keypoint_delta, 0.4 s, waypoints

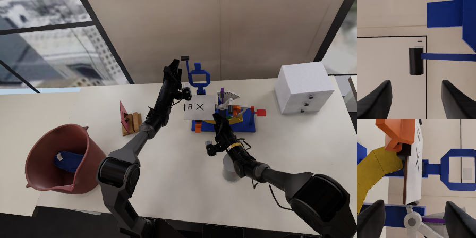R 21 720 415, -35 16 93, 0 -99 17, 57. L -108 558 581, 34 -14 93, 1 99 15, 52. Camera 892, -16 84 52, 98 18 0

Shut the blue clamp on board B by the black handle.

R515461488475498488501512501 L501500500500496499500505501
